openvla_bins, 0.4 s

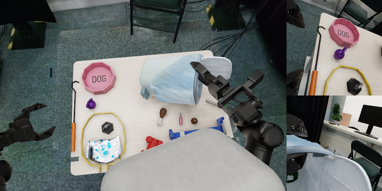R 202 -116 727, -50 -65 57, 41 41 82, 36. L -407 90 807, 40 -30 87, 30 94 18, 92. Camera 914, 0 -31 -95

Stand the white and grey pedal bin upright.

91 116 116 124 159 117 95 131 132 129 131 114 167 255
